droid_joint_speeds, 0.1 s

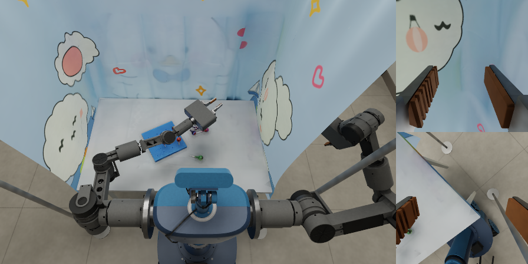R joints 54 19 -100 -70 -121 -100, 300 -494 382, 30 1 -95, -67 -71 -22, 68. L joints 14 82 -71 46 17 57, 531 -85 305, 64 -76 5, 77 64 0, 36. Camera -174 26 1229, 50 -2 -86, 0 -100 2

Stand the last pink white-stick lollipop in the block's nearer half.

[0.00, 0.00, 0.00, 0.00, 0.00, 0.00, 0.00, -0.11, -0.10, 0.12, 0.11, -0.86, 0.04, 0.47]
